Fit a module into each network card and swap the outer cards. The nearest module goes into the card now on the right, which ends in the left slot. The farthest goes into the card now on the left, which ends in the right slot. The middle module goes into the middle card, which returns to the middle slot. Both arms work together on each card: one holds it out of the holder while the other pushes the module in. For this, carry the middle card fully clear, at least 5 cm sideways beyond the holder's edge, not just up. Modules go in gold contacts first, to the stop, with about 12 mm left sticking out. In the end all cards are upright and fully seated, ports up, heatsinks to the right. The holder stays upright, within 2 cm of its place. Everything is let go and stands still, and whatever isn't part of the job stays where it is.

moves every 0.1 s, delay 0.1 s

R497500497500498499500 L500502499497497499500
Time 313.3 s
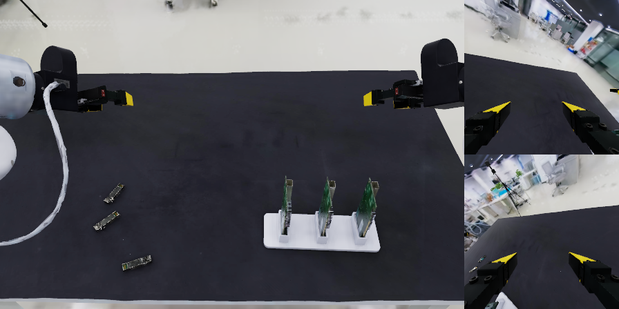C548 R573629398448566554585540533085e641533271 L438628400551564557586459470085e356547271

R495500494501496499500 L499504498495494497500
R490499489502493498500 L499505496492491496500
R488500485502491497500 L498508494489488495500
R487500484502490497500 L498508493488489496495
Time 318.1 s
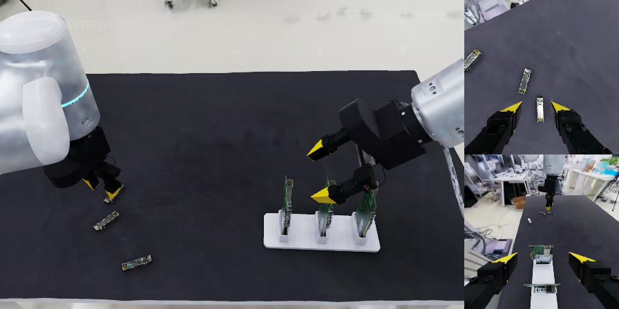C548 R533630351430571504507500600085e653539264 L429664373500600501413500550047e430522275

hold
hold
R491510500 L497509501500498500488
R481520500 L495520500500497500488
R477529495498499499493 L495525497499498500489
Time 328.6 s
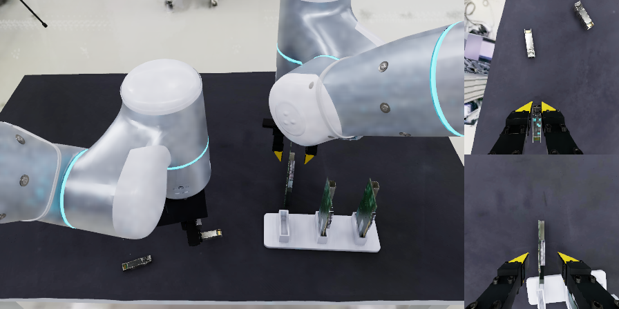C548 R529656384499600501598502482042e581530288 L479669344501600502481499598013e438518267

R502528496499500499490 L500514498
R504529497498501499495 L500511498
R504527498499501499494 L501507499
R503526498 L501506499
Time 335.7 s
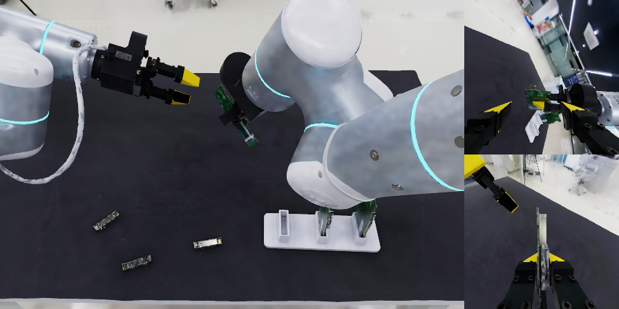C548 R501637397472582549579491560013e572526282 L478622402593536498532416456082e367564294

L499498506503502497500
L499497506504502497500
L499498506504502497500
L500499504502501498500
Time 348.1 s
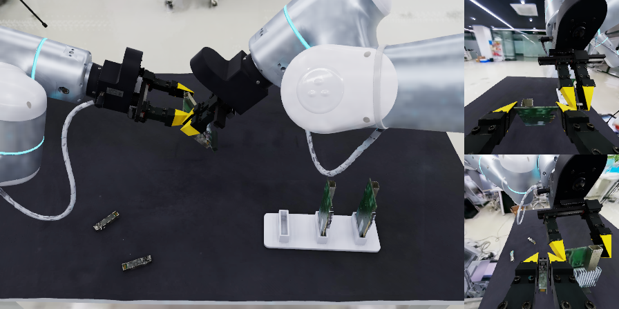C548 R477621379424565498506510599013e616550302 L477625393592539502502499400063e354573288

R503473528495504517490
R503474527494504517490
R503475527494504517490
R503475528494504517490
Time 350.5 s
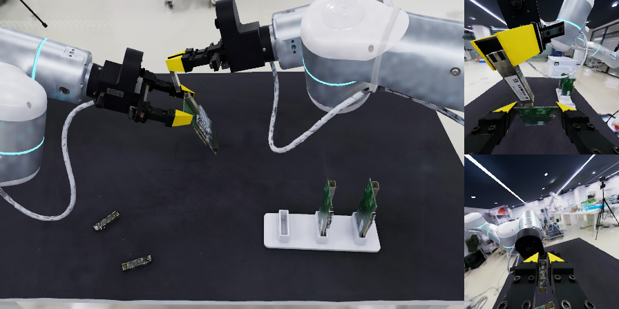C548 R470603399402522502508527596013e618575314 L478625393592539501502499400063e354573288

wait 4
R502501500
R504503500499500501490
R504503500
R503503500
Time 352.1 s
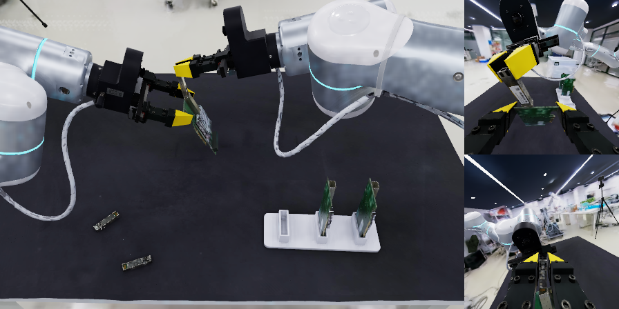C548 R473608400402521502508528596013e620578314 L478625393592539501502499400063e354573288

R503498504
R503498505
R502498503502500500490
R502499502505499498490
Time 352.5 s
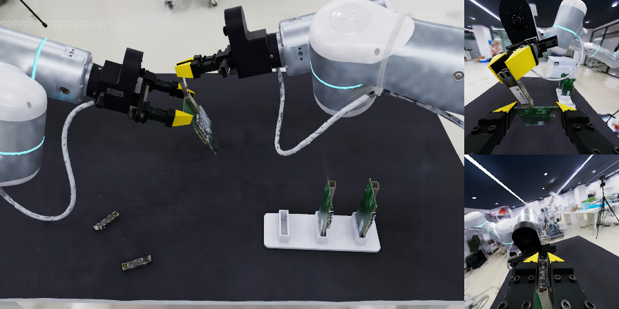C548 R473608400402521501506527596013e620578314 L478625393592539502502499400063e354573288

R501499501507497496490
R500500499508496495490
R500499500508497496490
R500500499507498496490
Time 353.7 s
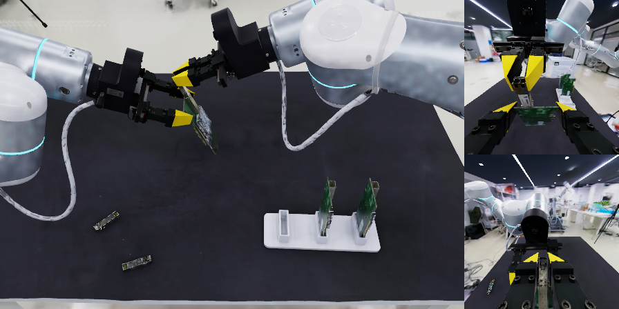C548 R472610397407535497497503600013e619573313 L478625393592539501502499400063e354573288

R501505498502499499490
R501503498
R501503499
R502505499
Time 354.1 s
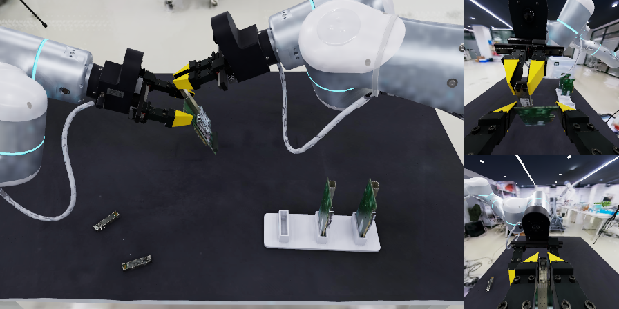C548 R472612396407536497497501600013e619573313 L478625393592539501502499400063e354573288

R502506499
R502505500
R502505499
R502505499
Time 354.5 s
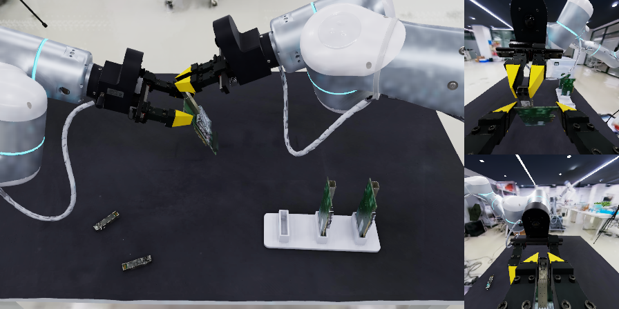C548 R473614396407536497497501600013e619574313 L478625393592539501502499400063e354573288

R502506499
R501504500
R501505499
R502506499
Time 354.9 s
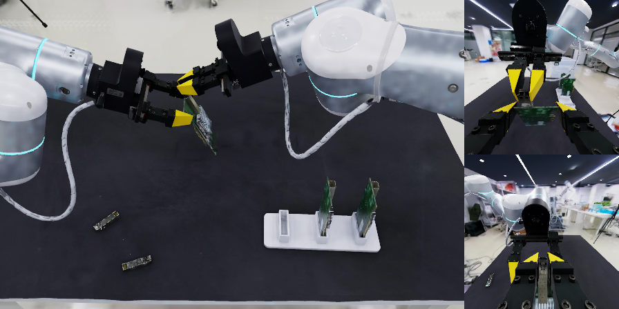C548 R474615396407536497497501600013e620575313 L478625393592539501502499400063e354573288

R502506499
R502505500
R502505499
R502506499
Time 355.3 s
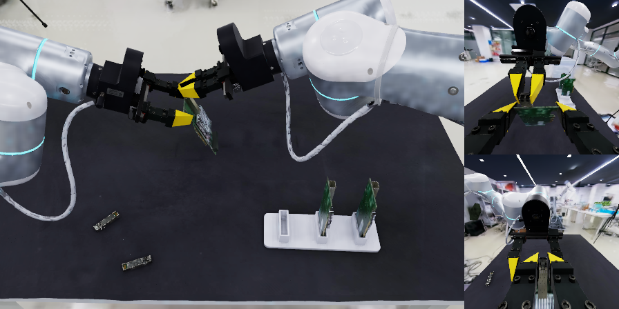C548 R475617396407536497497501600013e620575313 L478625393592539501502499400063e354573288

R502506500
R502506499
R503508499
R503509500
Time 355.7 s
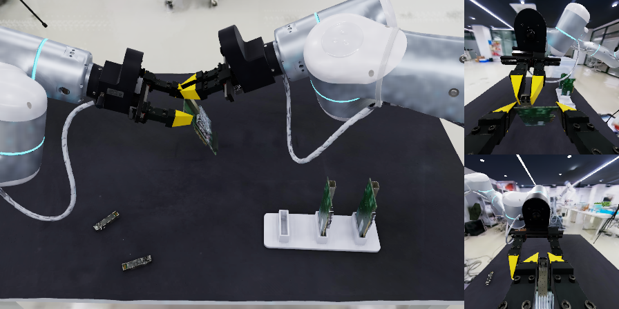C548 R475618396407536497497500600013e621576313 L478625393592539501502499400063e354573288

R504510500
R504511500
R500500500500500500490
R500500500 L499498501
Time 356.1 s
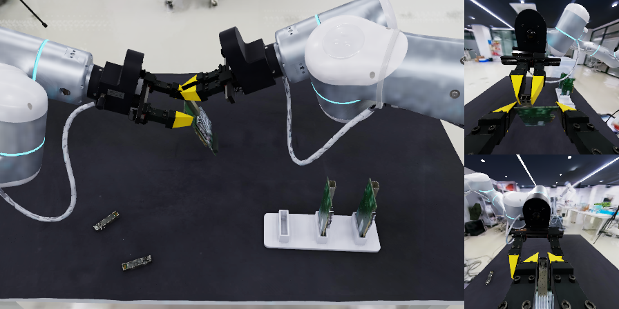C548 R475618396407536497496500600013e621576313 L478625393592539501502498400063e354573288

L499498501
L500498501
R500501500500500500514 L500498501
hold
R502499500500500500509
R503499499
R512494499
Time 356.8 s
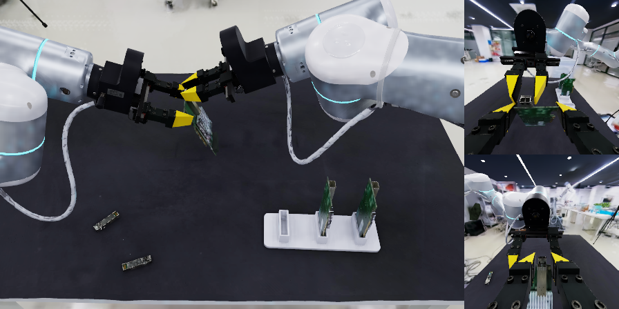C548 R475618396407535497496500600024e623576312 L478625393592539501502499400063e354573288

R520490499
R529490496500501499508 L504502499
R534492491500501497508 L508502498
R536498485500501496509 L516502494
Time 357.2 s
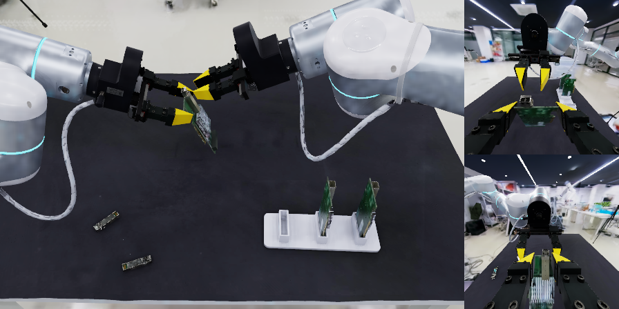C548 R484616394407537496496500600031e629573309 L478624394592539503503499400063e354573289

R537502484500502496505 L523502491
R537505482500502496507 L526502489
R536505482500501495505 L526502489
R536505482500501495507 L526502489
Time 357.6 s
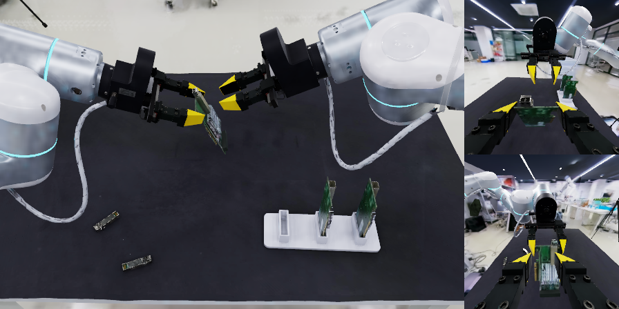C548 R497617387410543498498501600040e639568301 L485624392592539503504499400063e356574291

R537504483500502495505 L526502489
R537505482500502495506 L526503489
R537505482500501495500 L526503489
R537505482500501495507 L526503489
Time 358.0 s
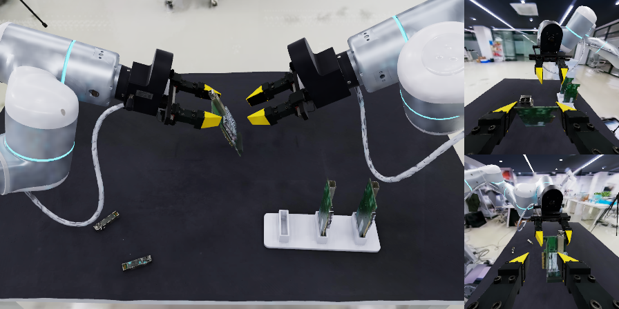C548 R510620380413548499499501600047e647562292 L493624390592539503504499400063e359574293

R537504483500502496505 L526503489
R536505483500502496507 L526503489
R536505482500502495505 L526503489
R536505482500502495507 L526503488
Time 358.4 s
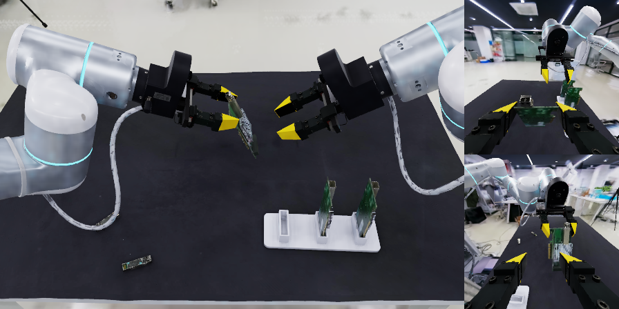C548 R523622374416554500501501600056e655558282 L501624388592539503504499400063e362575296

R536505482500502495500 L526503488
R537505482500502495506 L526503489
R537505482500501495500 L525503489
R537505482500501496507 L525503489
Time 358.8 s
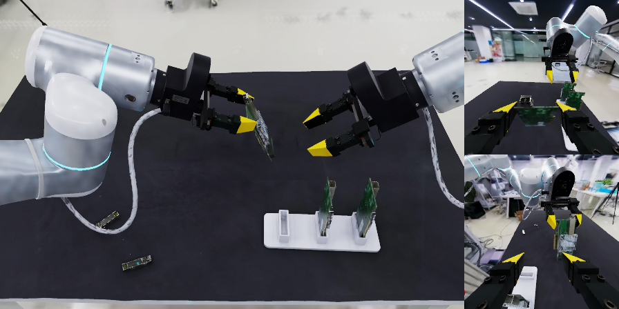C548 R537624365420559501502501600064e661553270 L510624386592539503503499400063e367577300

R537505483500502496505 L525504489
R536505483500503495507 L526504488
R536504482500502495505 L526503488
R536504481500502496507 L526503488
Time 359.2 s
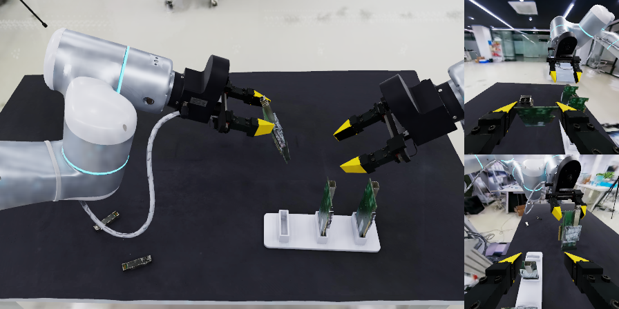C548 R548626359423564502503501600072e665550260 L517624384592539503504499400063e370577302

R536504483500502496500 L525503489
R534505484500502496506 L523503489500502499490
R529504487500502496500 L520503491
R524503489500502497500 L517503492
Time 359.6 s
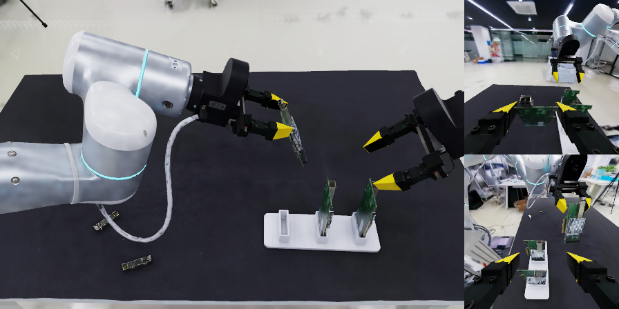C548 R561628353427568503505501600079e667547248 L525624381593538502503499400063e375579305

R514501493 L512502494
R511501494500501498505 L510502495
R510502493500500498505 L508502496
R511502494 L508503495
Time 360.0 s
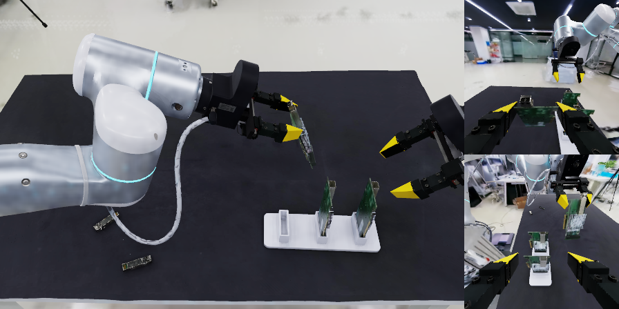C548 R565629351428570504506500600083e667546244 L528624380593538502502499400063e376580306

R510502495 L508503496
R508502496499501499500 L507503496
R506501496 L506503496
R505501496 L505503496
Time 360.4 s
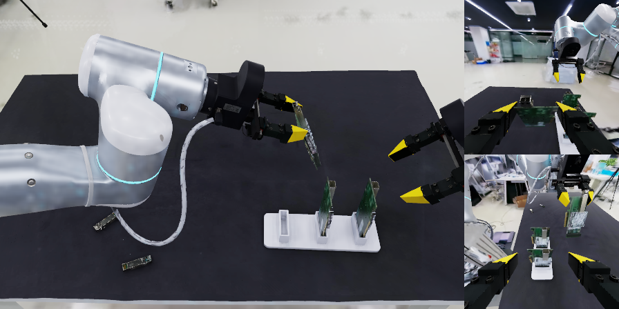C548 R568630349429570504506501600083e668545241 L530624380593538502502499400063e378580307

R505501496 L505503497
R505501496500501499500 L505503497
R504501497 L504503497
R502500498 L503503497
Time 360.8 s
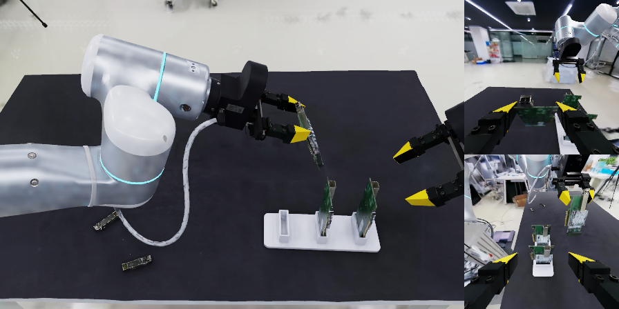C548 R570630348430571504507500600083e668545239 L531624380593538502502499400063e378580307

L502503497
L502503497
L501502498
L501501498
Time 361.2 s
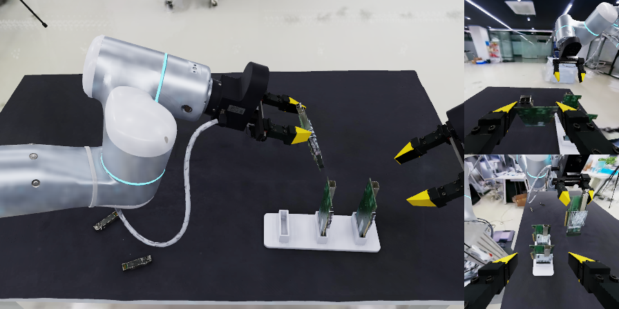C548 R570630348430571504507500600083e668545239 L532625379593538501502499400063e379580308

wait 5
R490510500
R481520500
R475527496499498500495
R474526495499497500495
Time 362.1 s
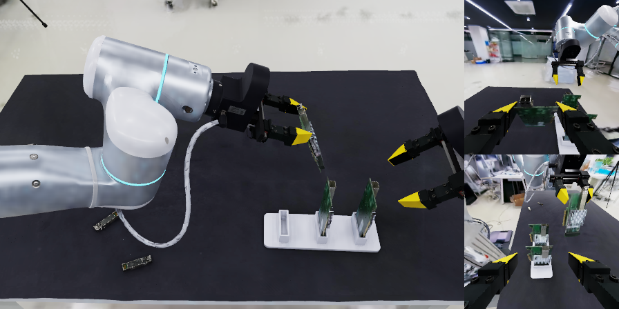C548 R566635349430571506508500600082e668546243 L532625379593538501502499400063e379580308

R477521497499498500494
R479518497
R486512497
R490507497
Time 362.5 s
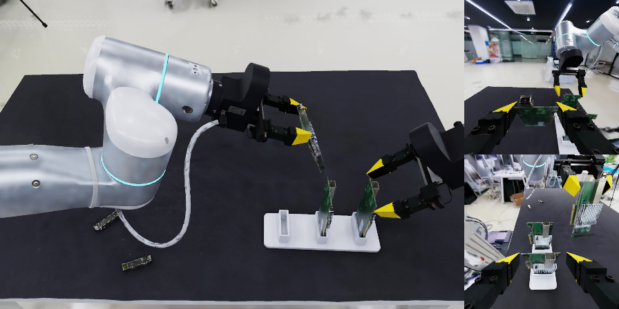C548 R559642349430571505507501600076e667548250 L532625379593538501502499400063e379580308

R495502499500499500470
R497500500500499500470
R498500500500500500482
R498500500500500500484
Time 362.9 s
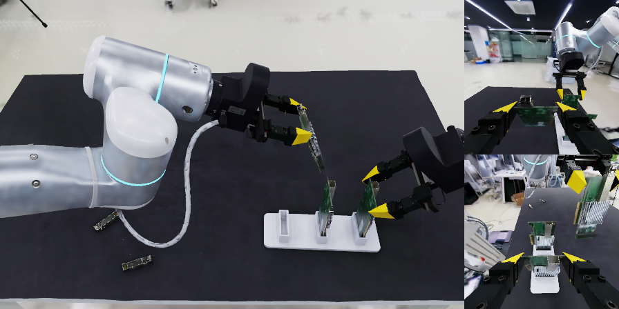C548 R559642349430571504507501600063e667548252 L532625379593538501502499400063e379580308

R498500500500499500484
R498500499500499500484
R499495501
R499491503
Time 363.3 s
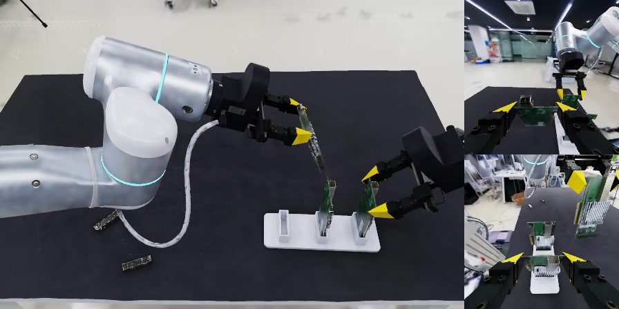C548 R559642348430571504507501600063e667548252 L532625379593538501502499400063e379580308

R499487504
R499483505
R499482505
R500481505
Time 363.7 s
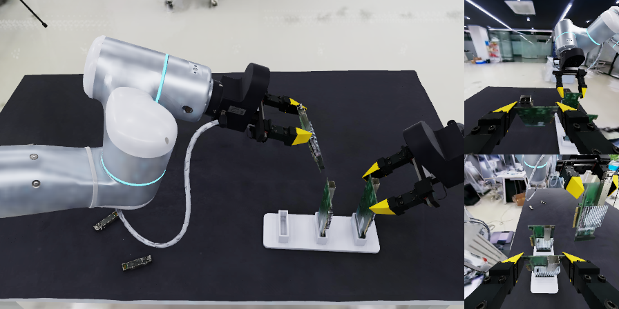C548 R558639349430571503506502600063e666547251 L532625379593538501502499400063e379580308

R500480504
R500478503
R500484503
R500490504
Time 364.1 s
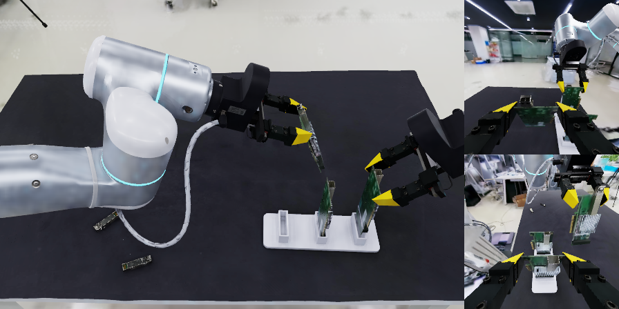C548 R558633349430571503506502600063e666546249 L532625379593538501502499400063e379580308

R500496502
R499497501
R499497501
R499497501
R500498501
R500498501
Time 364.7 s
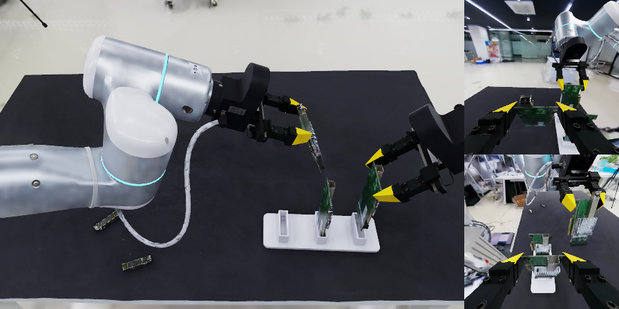C548 R558632350430571504506501600063e666546248 L532625379593538501502499400063e379580308

hold
hold
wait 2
R503499502500500501490 L507500502501500503490
R507498504500499502490 L514500504501500505490
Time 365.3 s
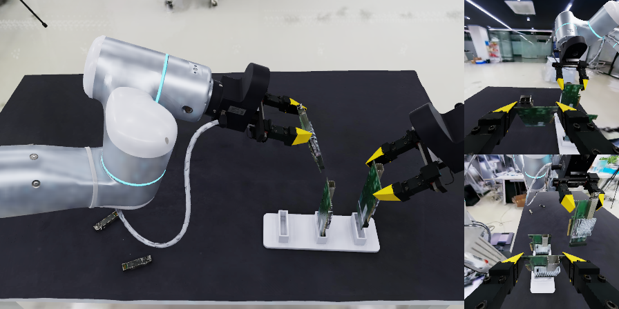C548 R558631350429571504506501600063e666546248 L532625379592539501502499400063e381578308

R514497509500499504490 L524500497503500510490
R519497514500499506490 L530501488504501513490
R522497516500499507490 L532501478505502514490
R522497517499500507490 L530501476505502514490
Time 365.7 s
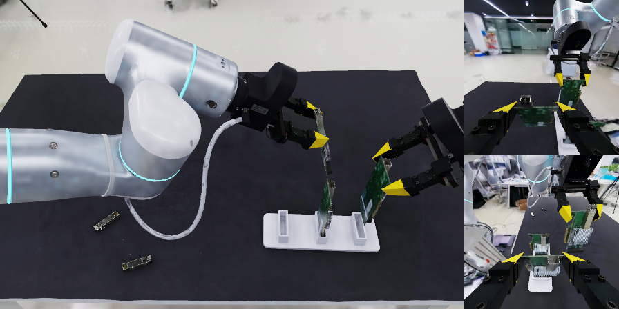C548 R563630353424565501501501600063e667547248 L542626375585552503502502400063e392567308

R521497516499500506490 L527503474505502514490
R521497516500499506490 L526502475505502514490
R521497516499499506490 L526502474505502513490
R522498517499499506490 L527502473505502513490
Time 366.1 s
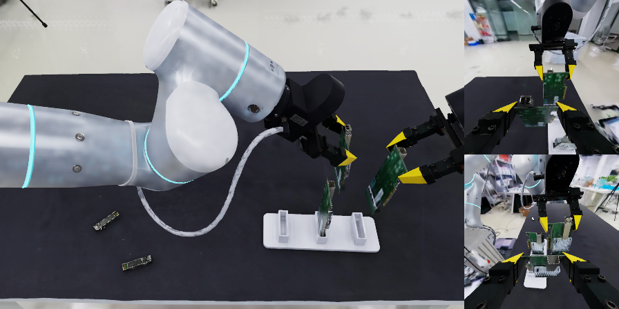C548 R570628357419558498498502600063e668549249 L551628365574567504500506400063e407552303

R522498517500499507490 L527503473505502514490
R522499516499500507490 L527503473505502514490
R522500516499500506490 L527501474505502513490
R521500515499500505490 L524501476505502512490
